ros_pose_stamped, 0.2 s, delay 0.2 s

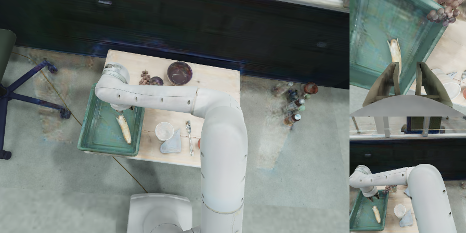R 522 212 172, -1 -6 -100, 38 -93 5, 31. Camera 238 90 1054, 29 -10 -95, 6 -99 13
pose: {position: {x: 0.5221, y: 0.2121, z: 0.1721}, orientation: {x: 0.981, y: 0.191, z: -0.011, w: 0.029}}
gripper: {position: 0.0312}

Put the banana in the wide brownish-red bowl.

pose: {position: {x: 0.4950, y: 0.2326, z: 0.0943}, orientation: {x: 0.976, y: 0.214, z: -0.026, w: 0.011}}
gripper: {position: 0.0643}
